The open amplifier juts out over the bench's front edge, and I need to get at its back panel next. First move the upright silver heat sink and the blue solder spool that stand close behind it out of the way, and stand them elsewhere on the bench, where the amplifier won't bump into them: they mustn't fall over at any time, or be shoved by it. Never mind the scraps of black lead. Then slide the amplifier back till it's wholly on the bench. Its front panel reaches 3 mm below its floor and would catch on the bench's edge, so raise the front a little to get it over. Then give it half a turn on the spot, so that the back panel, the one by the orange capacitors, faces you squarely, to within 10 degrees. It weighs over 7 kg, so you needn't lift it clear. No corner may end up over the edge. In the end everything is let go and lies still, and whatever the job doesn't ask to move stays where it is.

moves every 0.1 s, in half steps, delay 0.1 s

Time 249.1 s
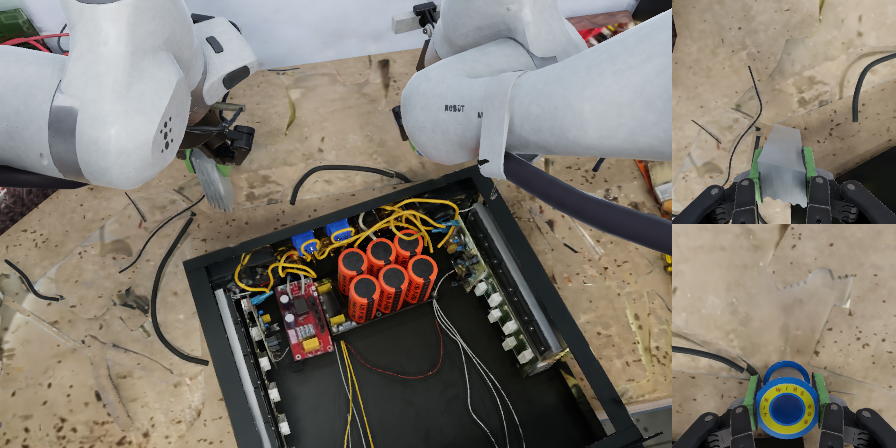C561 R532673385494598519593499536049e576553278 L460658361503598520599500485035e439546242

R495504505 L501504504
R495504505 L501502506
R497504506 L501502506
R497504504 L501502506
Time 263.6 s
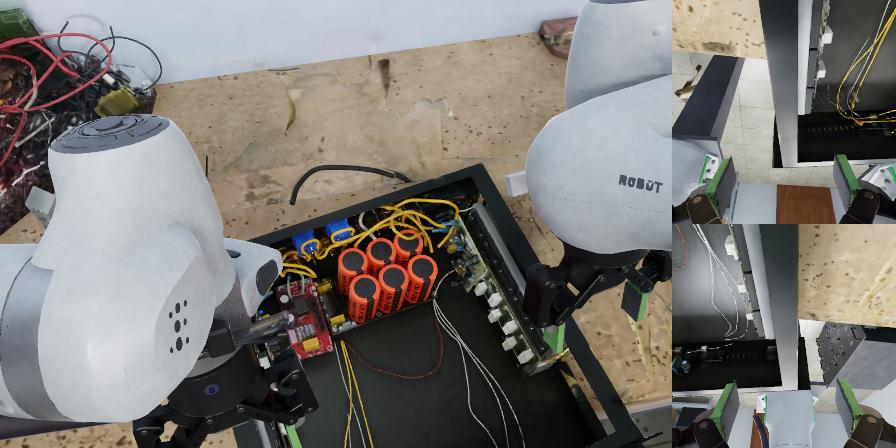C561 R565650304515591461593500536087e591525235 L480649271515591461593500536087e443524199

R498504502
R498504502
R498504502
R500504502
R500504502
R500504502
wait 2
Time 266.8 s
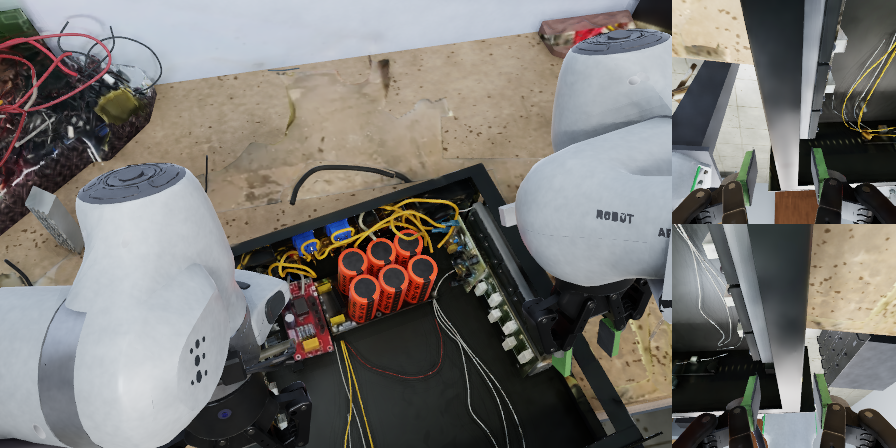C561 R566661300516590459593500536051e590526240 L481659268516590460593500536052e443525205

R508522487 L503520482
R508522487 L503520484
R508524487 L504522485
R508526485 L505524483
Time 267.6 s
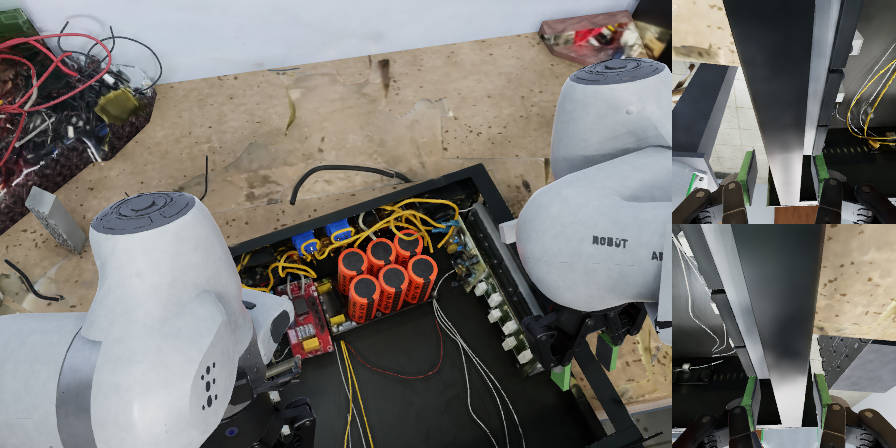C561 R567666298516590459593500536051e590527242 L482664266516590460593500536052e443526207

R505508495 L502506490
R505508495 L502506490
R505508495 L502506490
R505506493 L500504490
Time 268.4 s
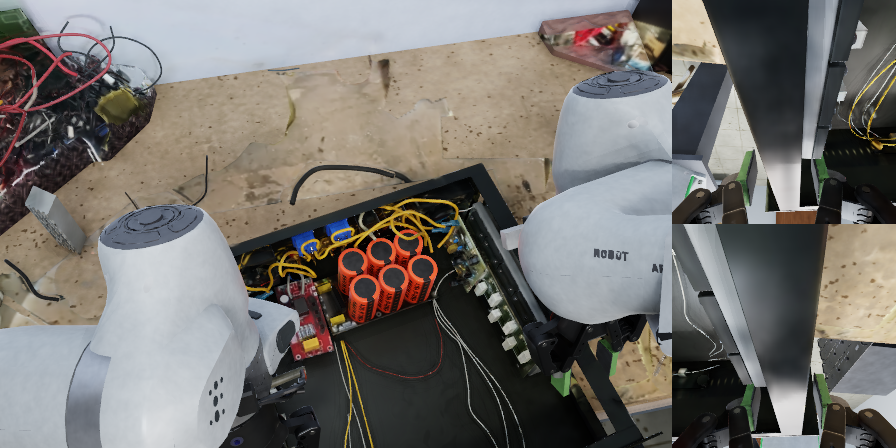C561 R568668297515590460593500536051e590527242 L483666265515590460593500535052e443526207

R502492500 L496494499
R500492498 L496494499
R500494498 L498494498
R501496496 L498496498
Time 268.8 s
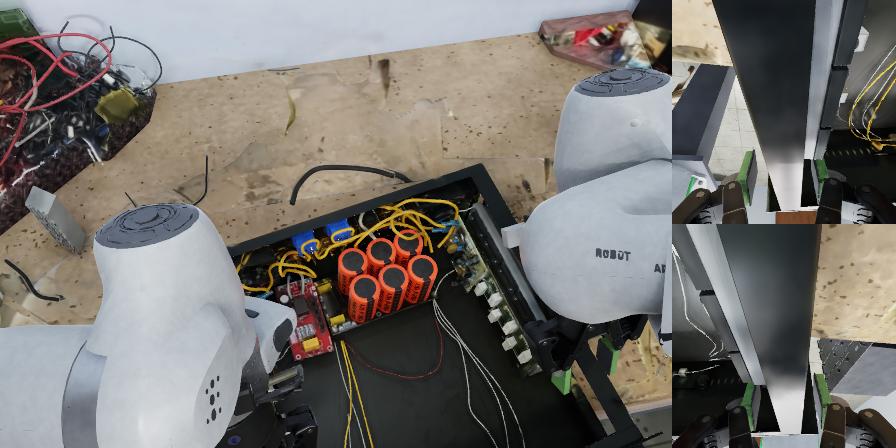C561 R568667298515590460593500536051e590526241 L482665265515591461593500536052e443526207

L498496498
hold
hold
hold
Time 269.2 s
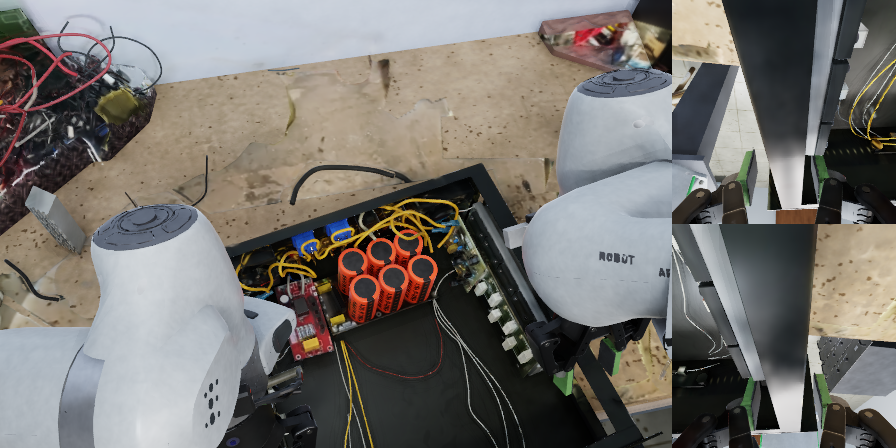C561 R568667297515591461593500536051e590526240 L482665265515591461593500536052e443525206

hold
hold
R500500500500500500460 L500500500498500500460
R500500500500500500460 L500500500498500500460
R500500500500500500460 L500500500498500500460
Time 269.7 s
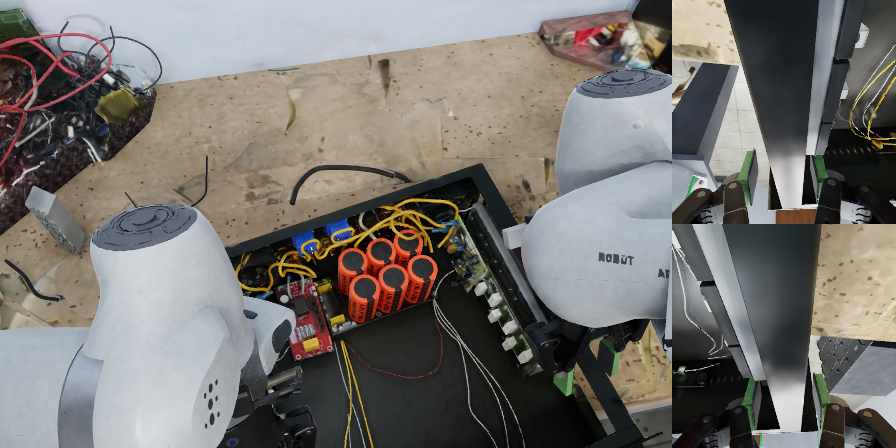C561 R568667297515591461593500536041e590526240 L482665265515591461593500536042e443525205

R500500500500500500467 L502500498498500500465
R496500499500502502475 L495502495498502502475
R496500499500502502475 L495502495498502502475
R496500499500502502475 L495502495498502502475
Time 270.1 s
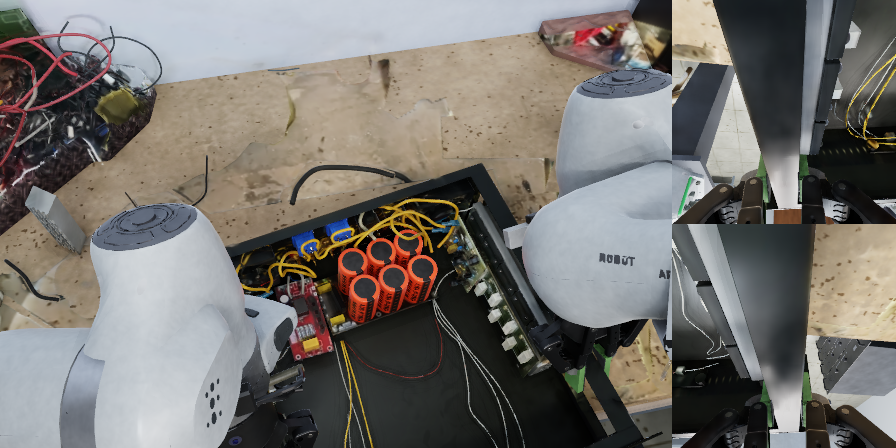C561 R568667297516591461593499536025e590526240 L483665265516591462593499536025e443525205

R496500499 L495502495
R496500499 L495502495
R496500499 L495502495
R496500499 L495502495
R496500499 L495502495
R496500499 L495502495
R496500499 L495502495
R496500499 L495502495
R496500499 L495502495
R496500499 L495502495
R496500499 L495502495
R496500499 L495502495
L495502495
L495502495
L495502495
L495502495
L495502495
R496498501 L492498497
R495494503 L492496499
R495490505 L492492501
R493486507 L491488503
R492484509 L491484505
R492480511 L489482506
R492476513 L489478508
R492472515 L488474510
R492472515 L488474510
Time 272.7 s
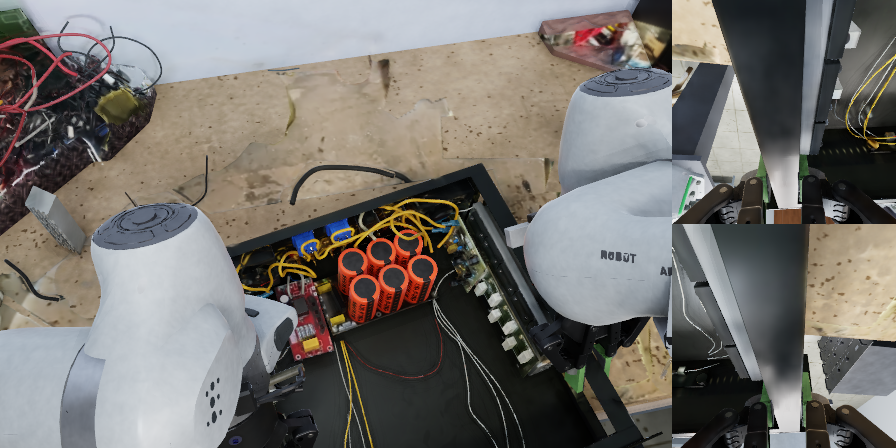C561 R568667297515591460594500535025e590526240 L483665265516591461593499536025e443525206

R492472515 L488474510
R492472515 L490474511
R491472517 L490474511
R493472517 L492474511
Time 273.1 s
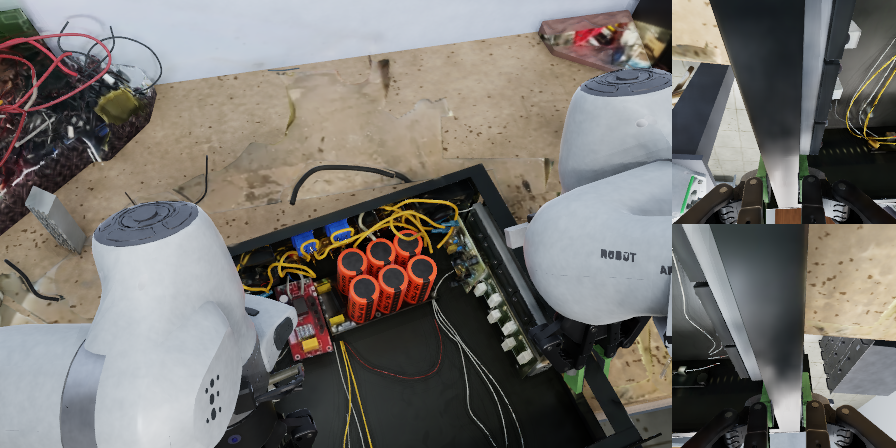C561 R568667297514591460594500535025e590526240 L483665265516591461593499536025e443525206

R493474517 L492474511
R495474517 L492476511
R495474519 L494476511
R495476519 L494476511
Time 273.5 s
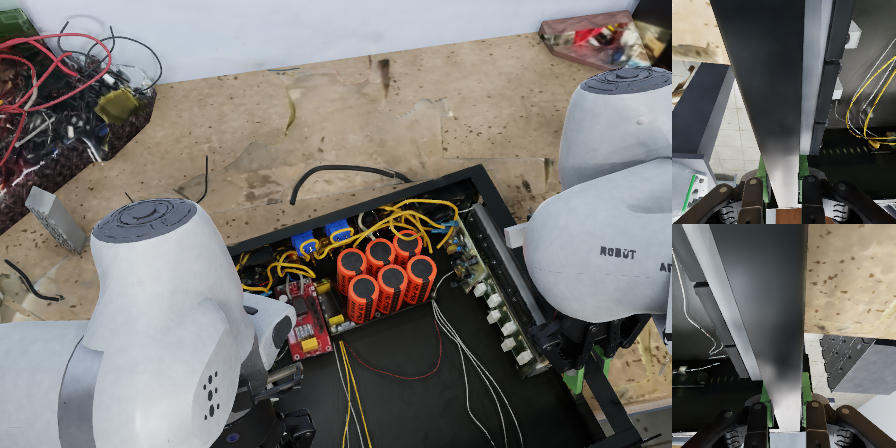C561 R568666297514590459594501534025e590526240 L482664265516590460593499536025e443525206

R495476517 L494478511
R495478517 L494480509
R497480518 L494482509
R497484518 L497484508
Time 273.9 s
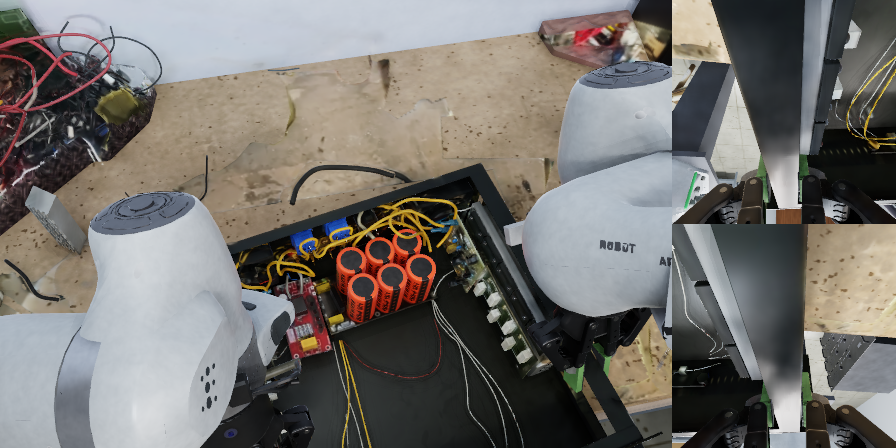C561 R567665297514590459594501534025e590526240 L482663266516590460594500535025e443525206

R497484518 L497486508
R497486516 L497486508
R497486516 L497488508
R497490516 L497490506
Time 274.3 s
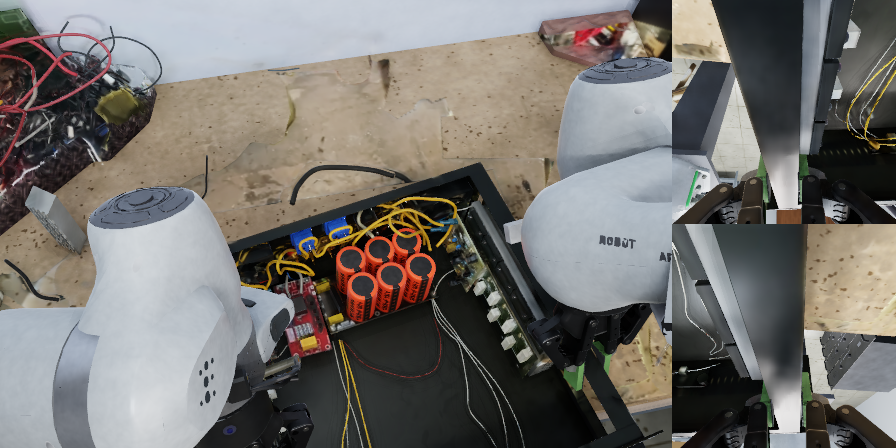C561 R567664297514590458594501534025e590526240 L482663266516590459594500535025e443525206

R498492514 L499492506
R500494514 L499494504
R500496512 L500496502
R500496512
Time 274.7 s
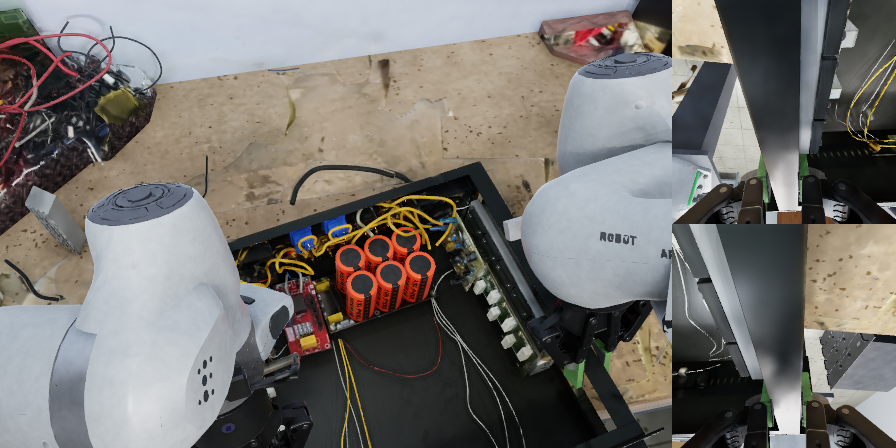C561 R567663298515590459594501534025e590526240 L482662267515590460594500535025e443525205

R500498512
R500500512
R500500510
R500500510
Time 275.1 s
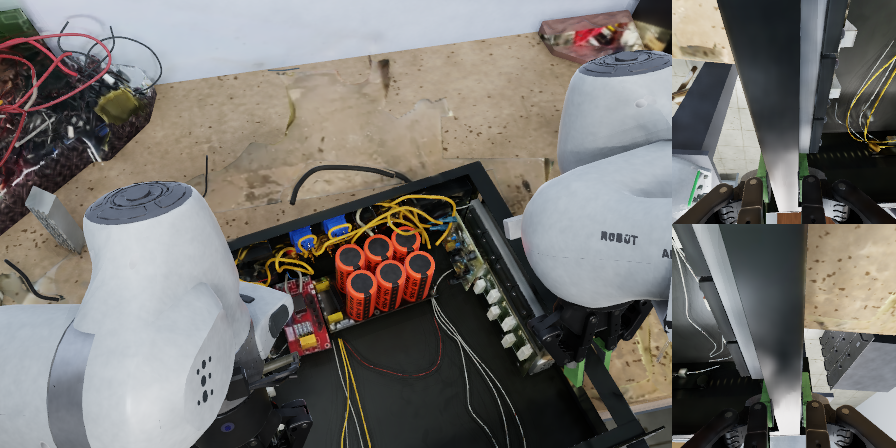C561 R567663298515590459594501535025e590526239 L481661267515591461594500535025e443525205

R500502510
R500502510
R500502510
R500502510
R500502510
R500502510
R500504512 L500504502
R499504516 L499506504
R497506518 L499506508
R497508522 L496508512
R496508526 L496510515
R493510529 L495510519
R493510533 L492512523
R492512537 L492512525
R489512541 L491514529
R489514543 L489514533
R500500500500500500490 L500500500
hold
R504498490
R504498490
R503498494 L500500502
R503498496 L499502506
R500498500 L497502508
R500500502 L496502512
R499500506 L496502515
R496500510 L493502519
R496500514 L492502523
R493500517 L492504527
R493500521 L489504531
R492502525 L489504533
R492502527 L488506537
R491504531 L488508539
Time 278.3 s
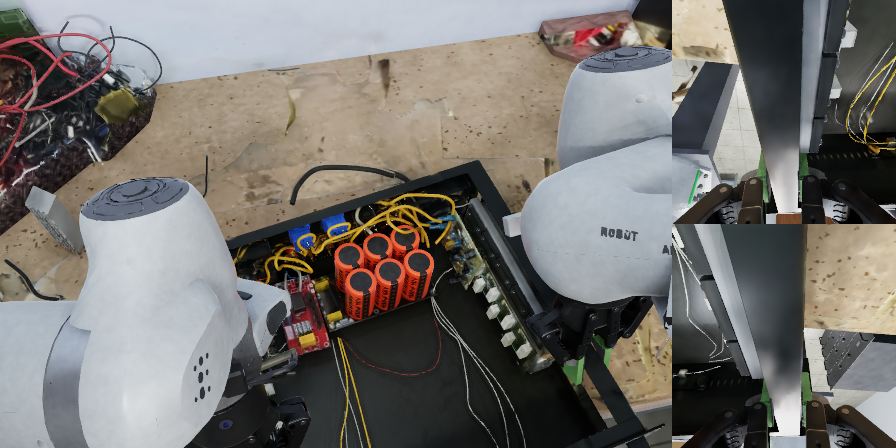C561 R567662298514590459594501535025e590526239 L481660267515591461593500536025e443525204

R491506533 L487508541
R488508537 L487510544
R490510539 L487512546
R489512541 L486514548
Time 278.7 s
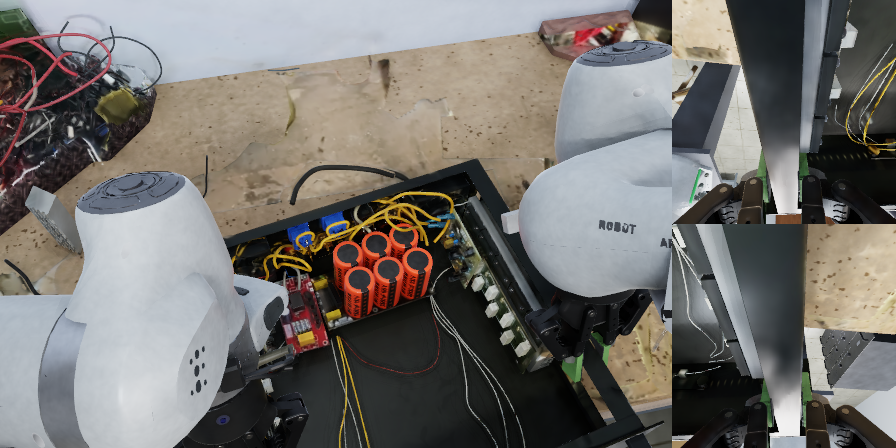C561 R566662299514590458594501534025e590526240 L480660268515591460593500536025e443525204

R489512541 L486516548
R491514543 L488516549
R491516543 L488518551
R493518545 L490520551
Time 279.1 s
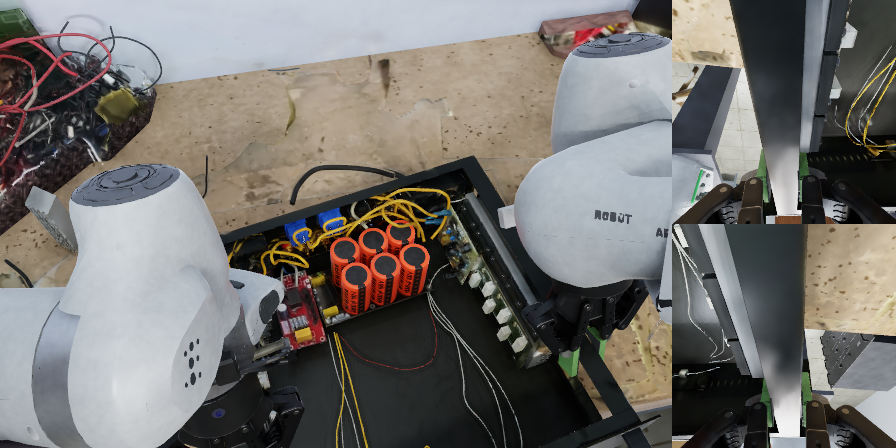C561 R565661300514590458594501535025e590526241 L480659269515591461593500536025e443525204

R493520545 L490522551
R493520545 L490522553
R495520546 L491522553
R495520546 L491522553
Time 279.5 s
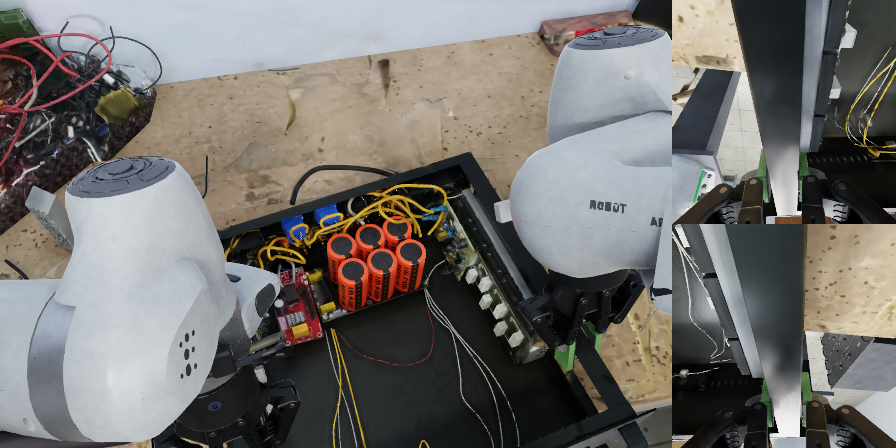C561 R564661302514590458594502535025e590527242 L479659271515591461593500536025e442525205

R497522546 L493524554
R497522546 L493524554
R496522548 L493524556
R498522548 L493524556
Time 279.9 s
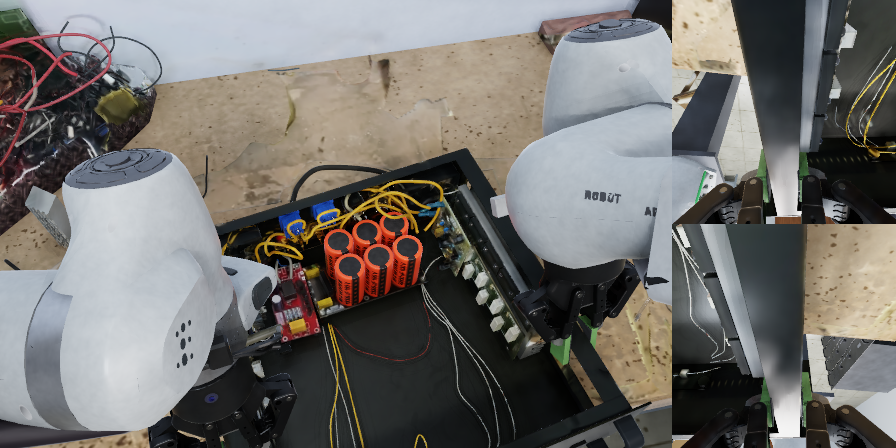C561 R563660303513590458594502535025e590527243 L478659272514591461593501536025e442525206

R498522548 L495524556
R498522548 L495524556
R500522549 L495524556
R501522547 L497524556
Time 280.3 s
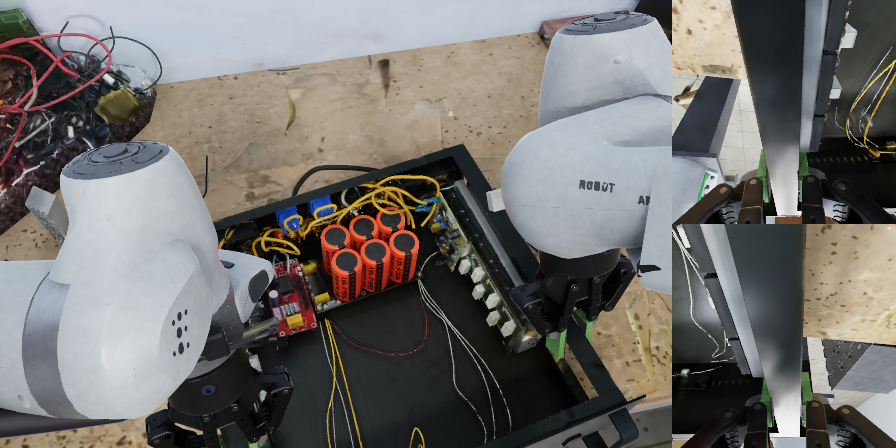C561 R562660305513590458594503535025e590528245 L477659274514591461593501537025e442526207

R501522547 L497524558
R503522547 L497524558
R502522549 L497524558
R502524549503500494490 L497524558
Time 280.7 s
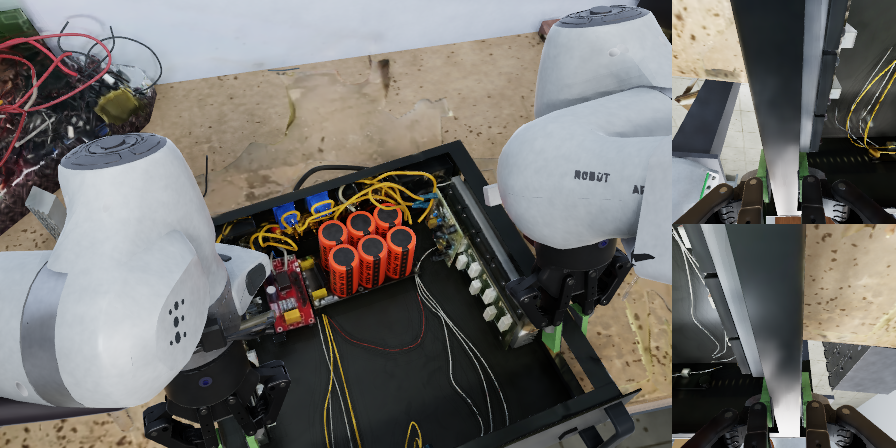C561 R561660306513590458594503535025e589528246 L476659275514591461593501537025e441526209

R502524549503500494490 L499524559
R504524549503500494490 L498526561
R504526549505500495490 L498526561
R504526549505500495490 L498526561
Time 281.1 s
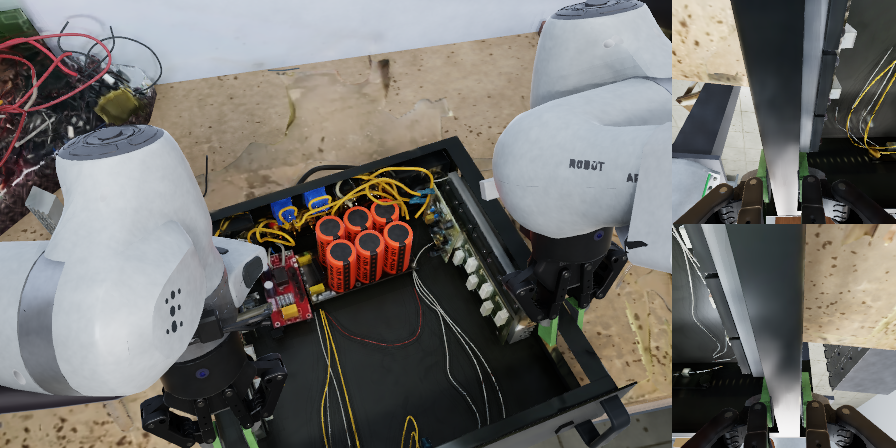C561 R561660308512590457594504535025e589529248 L475659277514591461593501537025e441526210

R506526550505500495490 L500526561
R506526550505500495490 L500526561
R506524550505500493490 L500524561
R506526550505500493490 L500524561
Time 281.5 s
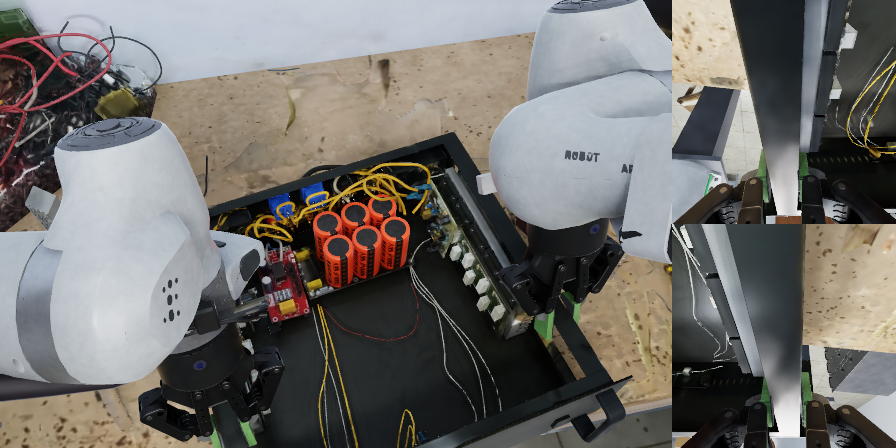C561 R560660310512590457594504535025e589529249 L474659279514591460593502537025e441527211

R506526550505500493490 L500526561
R508526550505500493490 L502526561
R508526550503500492490 L502526563
R508528550503500492490 L502526563
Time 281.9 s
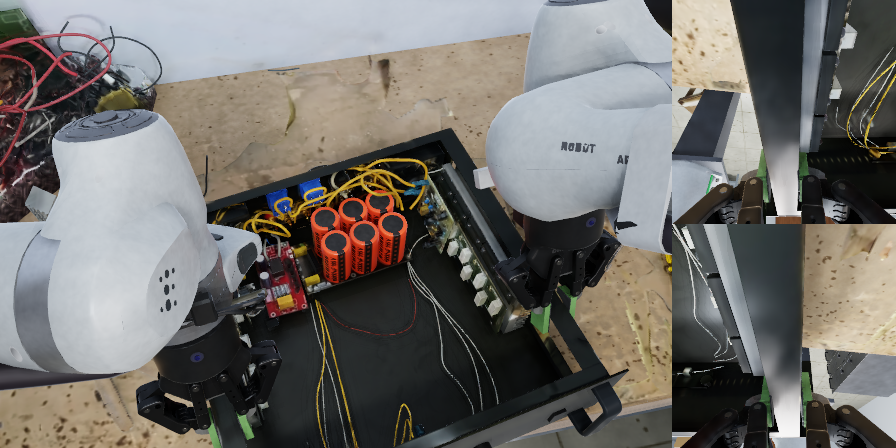C561 R559660311512590457594504535025e589530250 L474658280514591460593502537025e440527212

R508528550503500492490 L502526563
R508528550505500493490 L502528563
R510528550505500493490 L502528563
R510528550505500493490 L502528563
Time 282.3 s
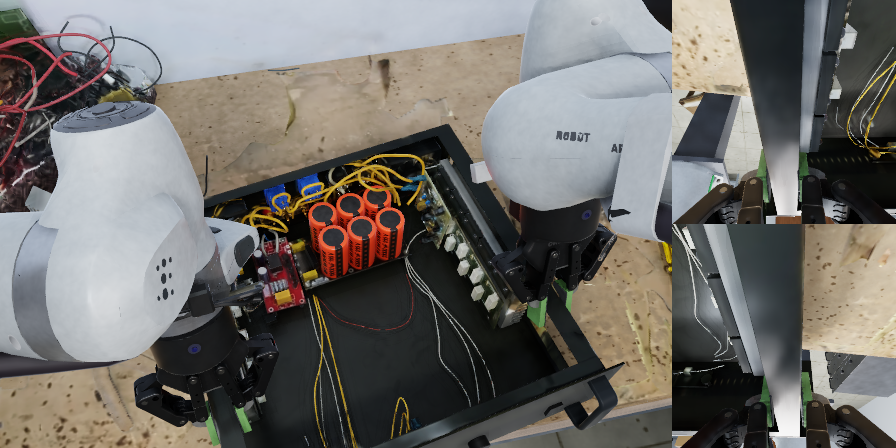C561 R558660313511590457594505535025e589531252 L473658282514591460593502537025e440528214

R510528550506500491490 L504526563
R510528550506500491490 L504526563503504496490
R510530550506500491490 L504526563503504496490
R510530550506500491490 L504528563501504496490
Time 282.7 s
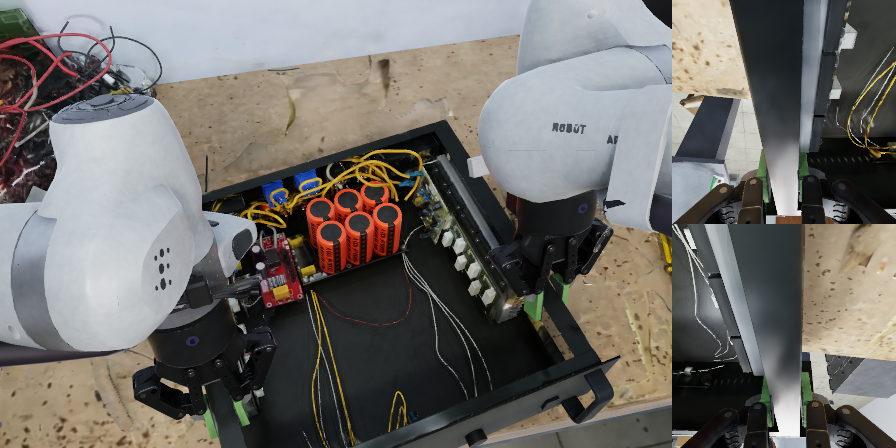C561 R557660315511590457594505535025e588531253 L472658283514591460593502537025e440528215

R510530550506502491490 L504528563
R510530550504502490490 L504528565501502494490
R511530548504502490490 L504528565503502494490
R511532548504502490490 L504528565503502494490
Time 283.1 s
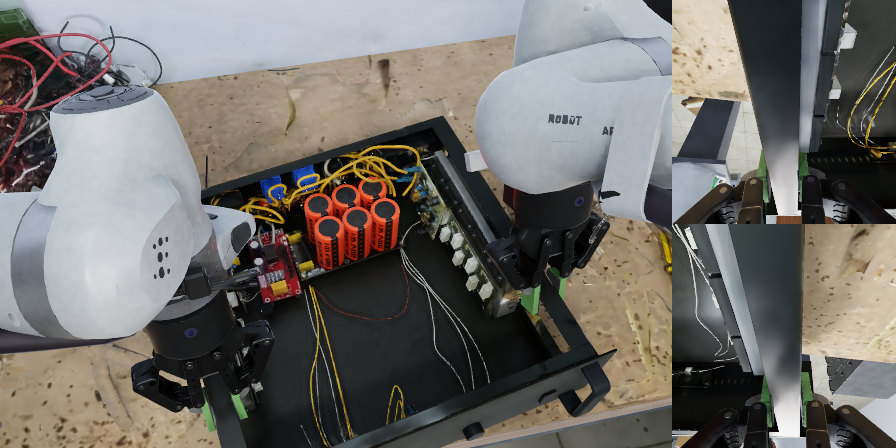C561 R557659317511590457594505535025e588532254 L472658285514591460593502536025e440529216

R511532548506502491490 L504528565503504494490
R513532549506502491490 L504528565503504494490
R512532551506502491490 L504530565503504494490
R512532551506502491490 L504530565503504494490
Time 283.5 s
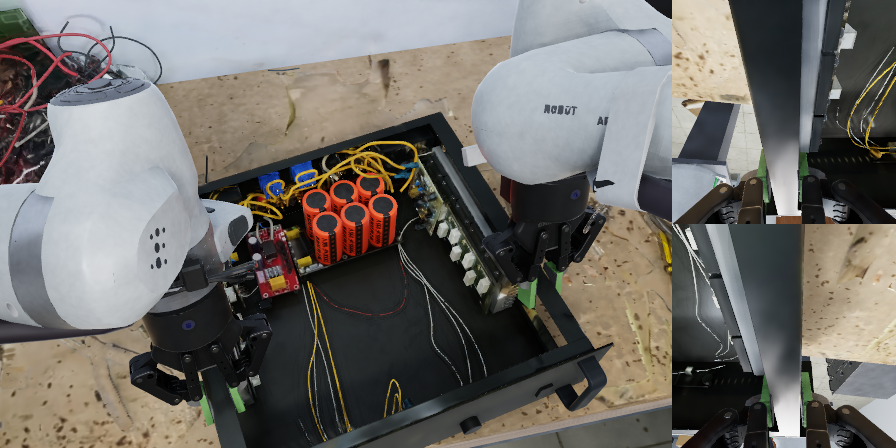C561 R556659318511590457594506535025e588533255 L471658287514591460593502536025e439529217

R512534551506502491490 L503530567503504494490
R512534551506502491490 L503530567503504494490
R513534545506502489490 L504530561503504494490
R516534539504500488490 L507530556503504494490
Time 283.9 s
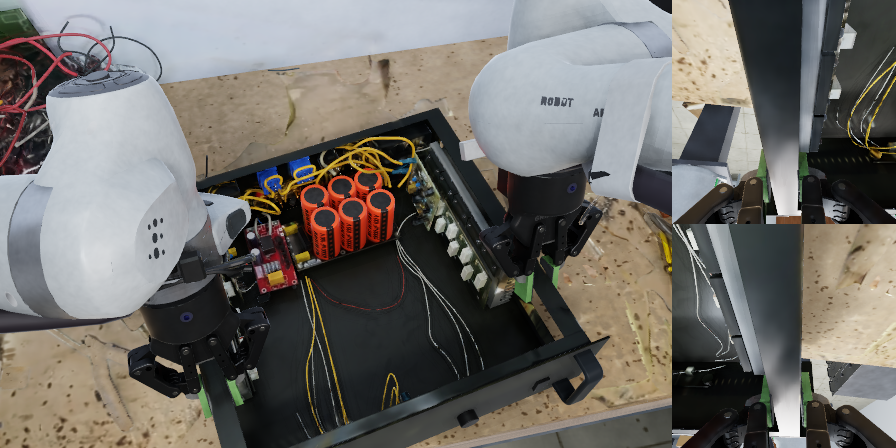C561 R555659320510590457594506535025e588533256 L470658288513591460593502536025e439530218

R519534533504502488490 L510530550503504494490
R520534529504502488490 L511530546503504494490
R520534529506502489490 L511530546503504494490
R520534529506502489490 L511530546503504494490
R520534529506502489490 L511530546503504494490
R520534529506502489490 L511530546503504494490
R520534529506502489490 L511530546503504494490
R520534529506502489490 L511530546503504494490
R520534529506502489490 L511530546503504494490
R520534529506502489490 L511530546503504494490
R520534529506502489490 L511530546503504494490
R520534529506502489490 L511530546503504494490
R520534529506502489490 L511530546503504494490
R520534529506502489490 L511530546503504494490
R520534529506502489490 L511530546503504494490
R500500500500500500490 L500500500500500500490
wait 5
R500506498 L500506498
R501508496 L501508496
R503512496 L503512496
R503514494 L503514494
R503518492 L503518492
R503520492 L503520492
R504522490 L504522490
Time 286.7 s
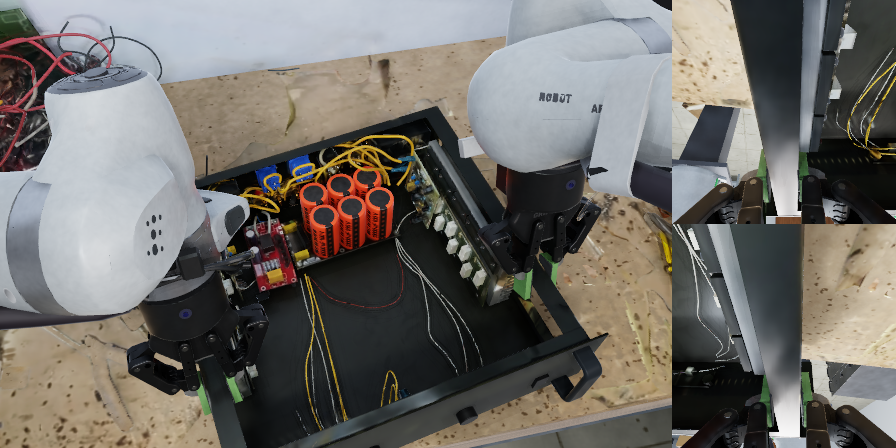C561 R555659321510590457593506535025e588533257 L470658289513591460593502537025e439530219

R504524490 L504524490
R504524490 L504524490
R503522492 L504522490
R503522492 L503522492
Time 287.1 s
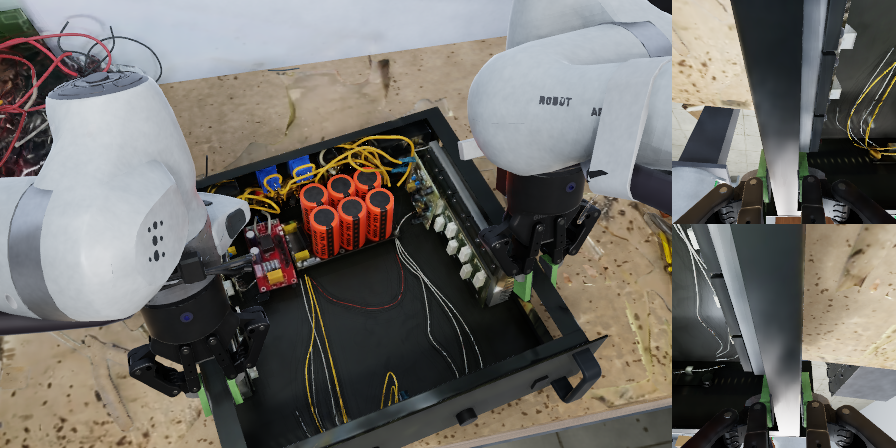C561 R555659320510590457593506535025e588533257 L470658289513591461593502537025e439529218

R503520492 L503520492
R503520492 L503520492
R503520492 L503520492
R503518494 L503518494
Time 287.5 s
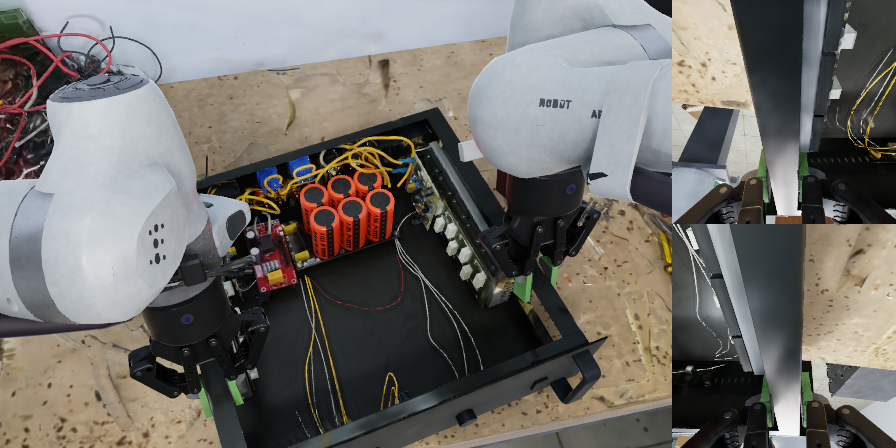C561 R555660320510590457593506535025e588533257 L470659288513591461593502537025e439529218

R503514494 L503516494
R503512496 L503512496
R503510496 L501512496
R500510498 L501510496
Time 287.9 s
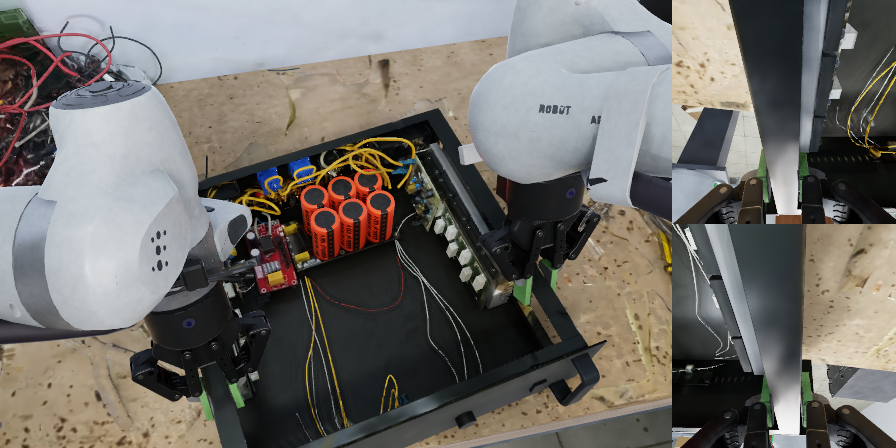C561 R556661320510590458593506535025e588533257 L471660288513591461593502537025e439529218

R500508498 L500510498
R500508498 L500508498
R500506498 L500508498
R500504500 L500506500
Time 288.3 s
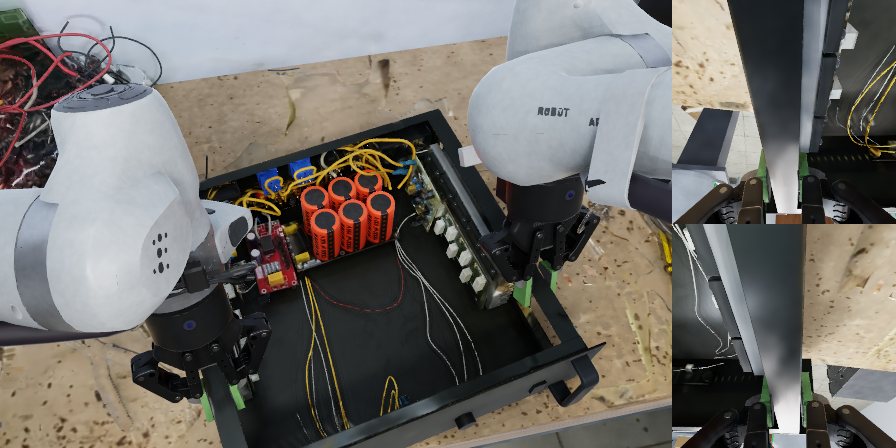C561 R556661320510590457593506535025e588534257 L471660288513591461593502537025e439530219

R500504500 L500506500
L500504500
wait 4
R499502504 L499502504
R499502508 L499504508
R498502512 L498504512
R497502516 L498504514
R497502520 L497504520
R496502524 L496504524
R494502527 L494504527
R493502531 L493504531
R492502535 L492502535
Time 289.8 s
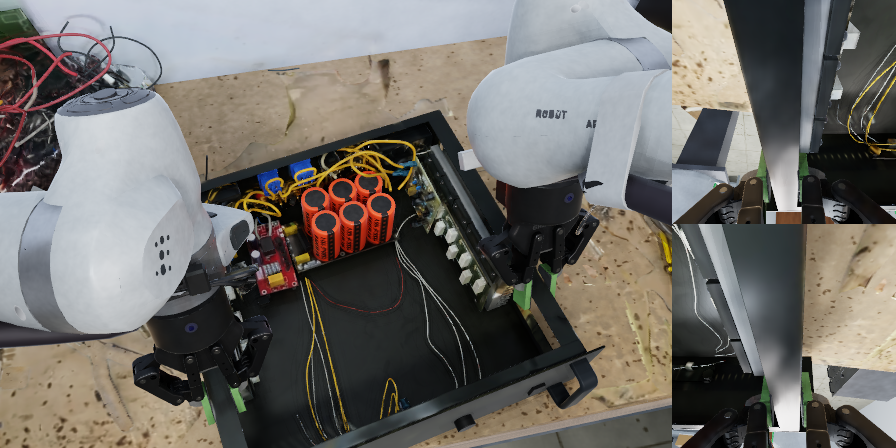C561 R556663319511589456593506535025e587534258 L471661287513591460593503537025e439530219

R492500539 L492502539
R491500543 L491502543
R490500547 L490502547
R490502551 L490502551
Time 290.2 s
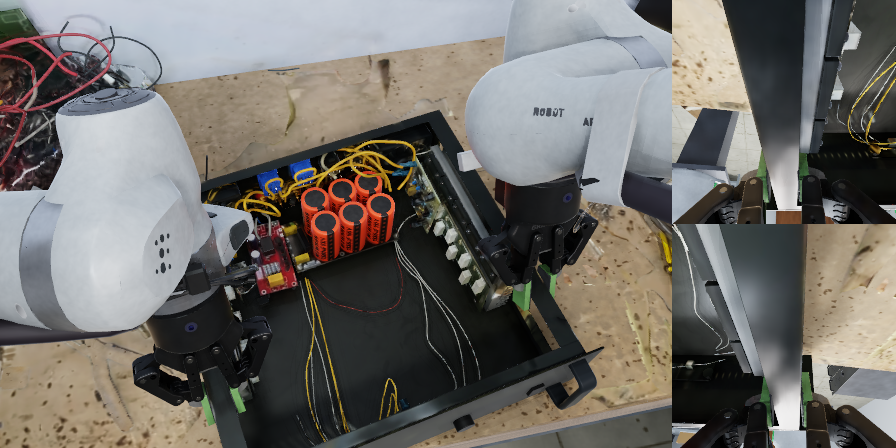C561 R556663319511589455593506535025e587534259 L471662287513590460593503537025e439530220

R491502553 L491502553
R491502555 L491502555
R493500558 L493502558
R493500558506500499490 L493500558
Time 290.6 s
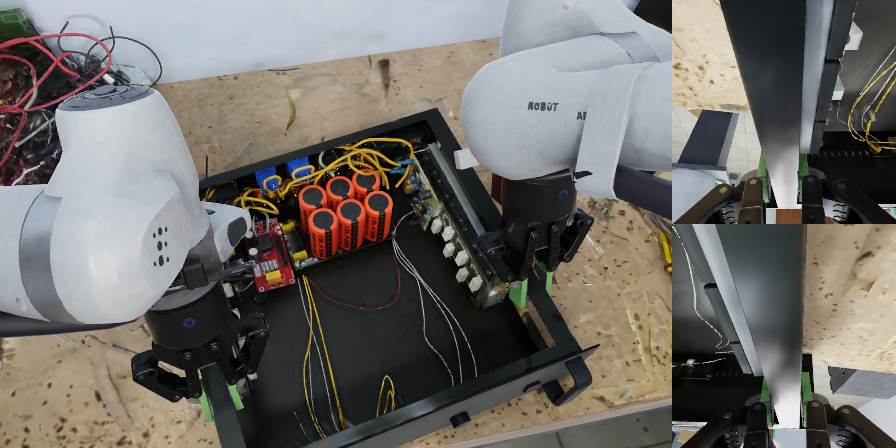C561 R555663320510589455593507535025e587535260 L470662288513590459593503537025e439531221

R495498558506500499490 L494500560
R497498558506500499490 L494500560
R500500500500500500490 L500500500500500500490
hold
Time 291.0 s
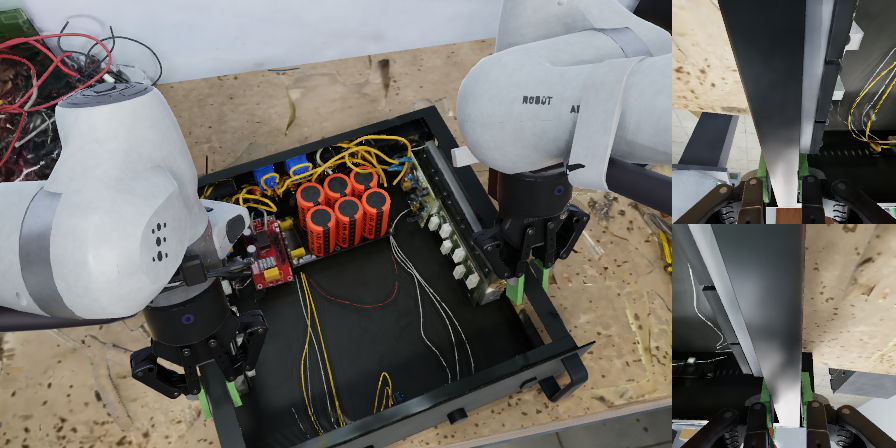C561 R554664321510588454593507535026e587536262 L470663289513590459593503537025e438531222

R502498490
R502498490
R502496490
R502496490
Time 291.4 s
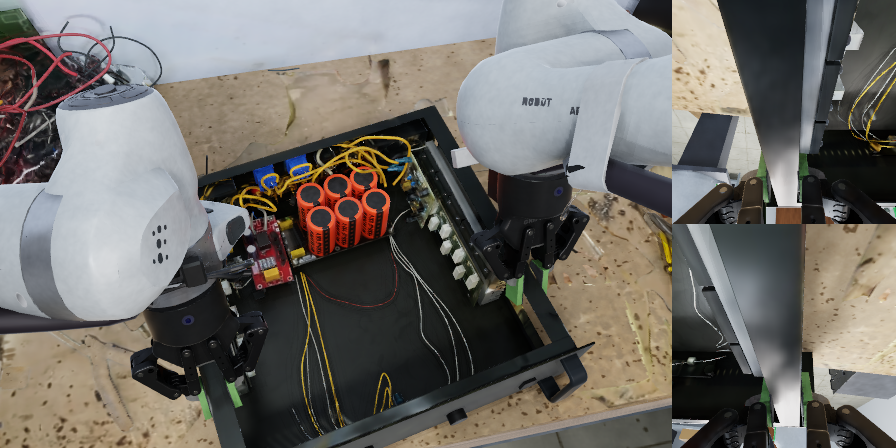C561 R554664321510588454593507535026e587536262 L470663289513590459593503537025e438531222

R501494492
R501494492 L500496502
R501494494 L499496504
R500494498 L499496508
R500494500 L498494510
R499494504 L498494514
R499492508 L497494518
R498492512 L497494522
R497492516 L494494525
R497492520 L493494529
R496492524 L493492533
R496492528 L492492537
R493492531 L491492541
R492490535 L491492545
R492492537 L490492547
R491492541 L490494551
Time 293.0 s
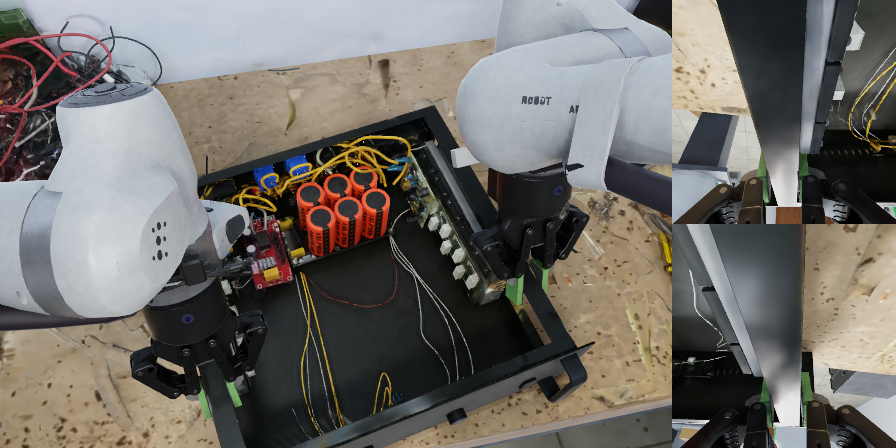C561 R554664321510588454593507535026e587536262 L469663289513590458593503537025e438532223

R491494545 L490496553
R492494547 L491496557
R492496549 L491498559
R491496553 L490498561
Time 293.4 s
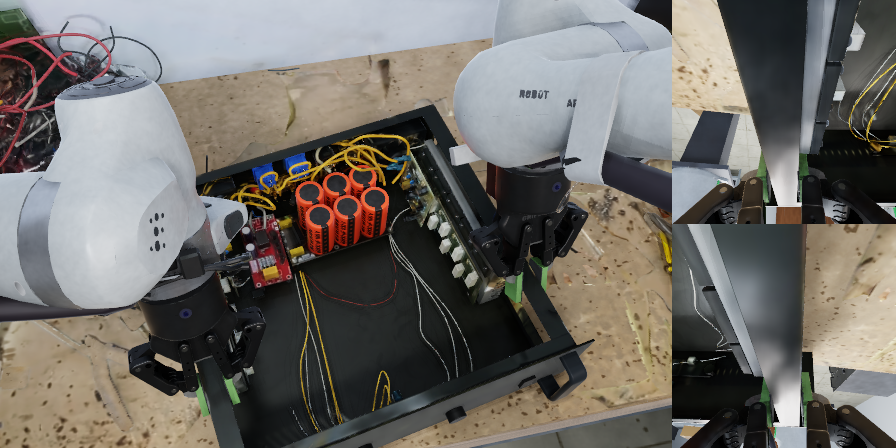C561 R554663321511588453593507535026e586537262 L469662289513589457593504537025e438532223

R493498556 L492498564
R493498556 L492500564
R495500558 L494500566
R495500558 L494500566
